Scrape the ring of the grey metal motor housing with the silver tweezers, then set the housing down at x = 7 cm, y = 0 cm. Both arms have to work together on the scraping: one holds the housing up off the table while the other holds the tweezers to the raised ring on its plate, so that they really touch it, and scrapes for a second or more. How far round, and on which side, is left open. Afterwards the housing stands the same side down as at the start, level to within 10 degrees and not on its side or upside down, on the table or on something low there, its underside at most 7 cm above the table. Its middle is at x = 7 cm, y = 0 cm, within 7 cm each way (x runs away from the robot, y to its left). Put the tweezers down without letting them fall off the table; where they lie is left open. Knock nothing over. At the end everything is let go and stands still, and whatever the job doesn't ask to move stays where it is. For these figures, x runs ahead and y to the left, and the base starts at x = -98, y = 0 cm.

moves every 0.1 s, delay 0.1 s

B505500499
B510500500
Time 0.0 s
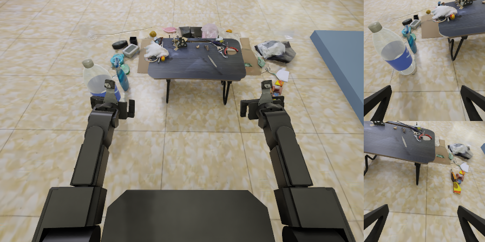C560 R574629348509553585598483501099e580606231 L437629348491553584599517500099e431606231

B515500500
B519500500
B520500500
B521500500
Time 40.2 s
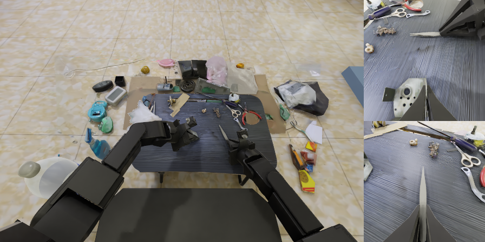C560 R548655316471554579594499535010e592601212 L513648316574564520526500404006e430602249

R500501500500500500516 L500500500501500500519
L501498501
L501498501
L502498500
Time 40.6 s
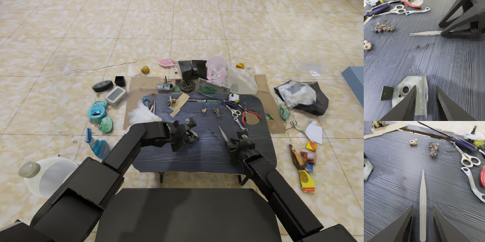C560 R548655316471554579594499535027e592601212 L512649316574565520526499404027e430602249

L501498500
R501487499 L495490499
R502473498 L489484497
R510457490 L483473496
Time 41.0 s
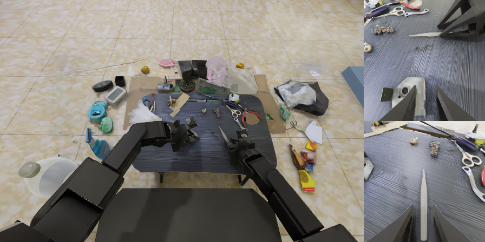C560 R547652316471556578593499536027e593601211 L513647315574564519525499403027e430602249

R522454478 L471469497
R524466472 L470465499
R517473478 L475464498
R508485488 L484474500
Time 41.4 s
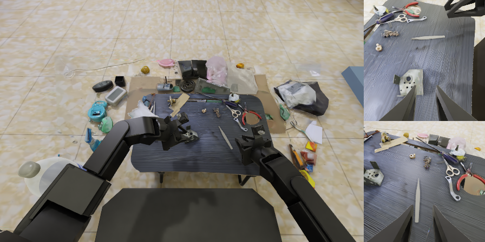C560 R554637311471554579593499536027e599596204 L505635312574564518525498403027e424601244

R504495493 L490486501
R501502494 L493493500
R501503494 L492494500
R501503494 L491494500
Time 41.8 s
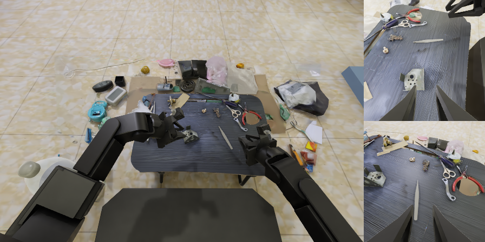C560 R555634310470553579593498536027e601595202 L502629312575564519525500403027e421600243

R501503494 L493495500
R501503495 L495497500
R502502497 L495499501
R501501499 L495500501
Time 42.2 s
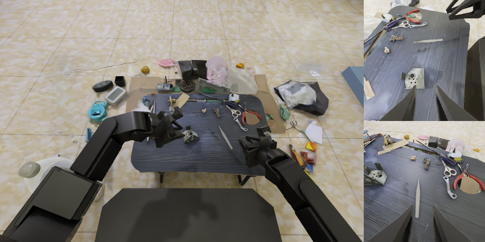C560 R555634309470554579593499536027e601594201 L501628312574564519525500403027e420600243

L495500501
L495500501
L496501501
R500502499
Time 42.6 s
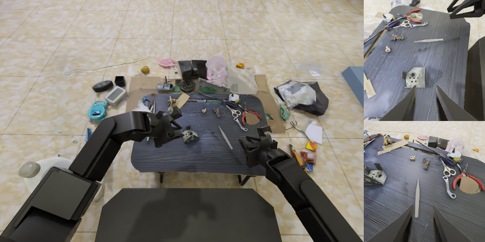C560 R555634309470554579593499536027e601594201 L500628312574564520526500403027e419600242

hold
hold
hold
hold
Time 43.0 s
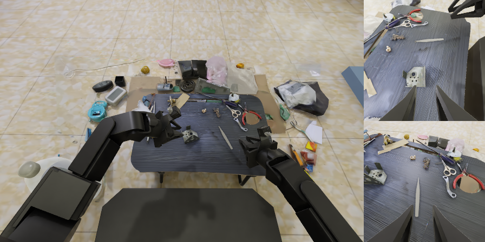C560 R555634308470554579593499536027e601594201 L500628312574564520526500403027e419600242

hold
hold
hold
hold
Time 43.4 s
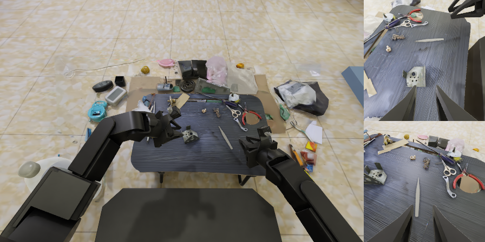C560 R555634308470554579593499536027e601594201 L500628312574564520526500403027e419600242

hold
hold
hold
hold
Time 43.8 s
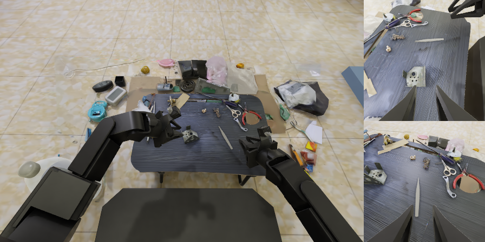C560 R555634308470554579593499536027e601594201 L500628312574564520526500403027e419600242

done
